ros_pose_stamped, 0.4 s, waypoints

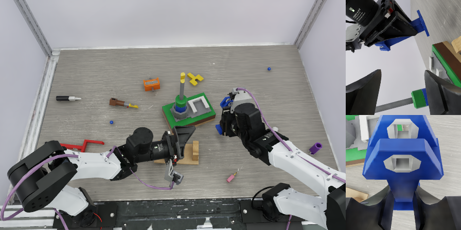R 287 -174 111, 80 23 -56, 21 -97 -10, 24. L 217 -41 155, 22 -95 -22, 10 25 -96, 62. Camera -182 16 959, 51 -1 -86, -3 -100 -1
right_pose: {position: {x: 0.2870, y: -0.1739, z: 0.1113}, orientation: {x: -0.879, y: -0.067, z: -0.462, w: 0.094}}
right_gripper: {position: 0.0239}
left_pose: {position: {x: 0.2167, y: -0.0412, z: 0.1550}, orientation: {x: -0.028, y: 0.782, z: -0.611, w: 0.121}}
left_gripper: {position: 0.0617}

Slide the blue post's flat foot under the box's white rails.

right_pose: {position: {x: 0.3320, y: -0.1229, z: 0.1288}, orientation: {x: -0.795, y: -0.131, z: -0.583, w: 0.107}}
right_gripper: {position: 0.0130}
left_pose: {position: {x: 0.2172, y: -0.0408, z: 0.1544}, orientation: {x: -0.024, y: 0.784, z: -0.608, w: 0.123}}
